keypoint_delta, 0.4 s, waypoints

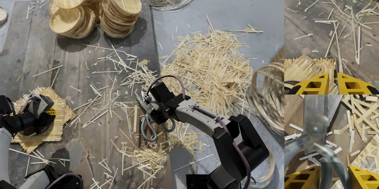R 66 866 314, -18 96 23, 74 -2 67, 32. L -352 758 283, 49 68 54, 72 4 -69, 8. Camera 984, -1 90 43, 100 1 0

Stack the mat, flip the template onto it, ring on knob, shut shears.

R379486515525493554512497500 L571591527561468422591471421
